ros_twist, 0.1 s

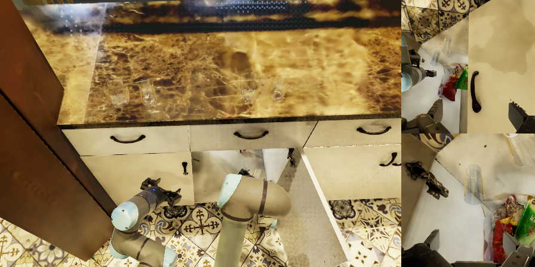R 599 -308 -622, 57 -45 -69, 62 79 -1, 87. L 424 108 -277, 61 -37 -70, 53 85 1, 87. Camera -41 -1 860, 52 -2 -85, -4 -100 -1

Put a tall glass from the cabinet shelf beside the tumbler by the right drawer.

right_twist: {linear: {x: 0.019, y: 0.003, z: -0.050}, angular: {x: 0.04, y: -0.02, z: -0.09}}
right_gripper: {position: 0.087}
left_twist: {linear: {x: 0.009, y: -0.022, z: -0.057}, angular: {x: -0.01, y: 0.02, z: -0.05}}
left_gripper: {position: 0.088}
